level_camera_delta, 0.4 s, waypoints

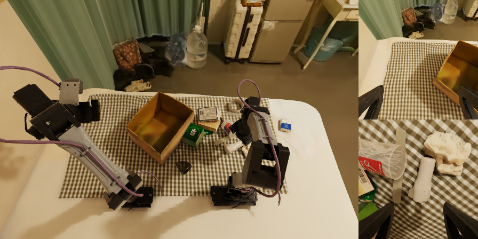R 270 811 438, 0 99 14, 60 11 -80, 60. L -333 500 397, -6 61 79, 100 6 4, 90. Camera 935, -2 83 56, 100 2 0

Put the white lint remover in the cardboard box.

R498521495497512506495 L504494501503503500500
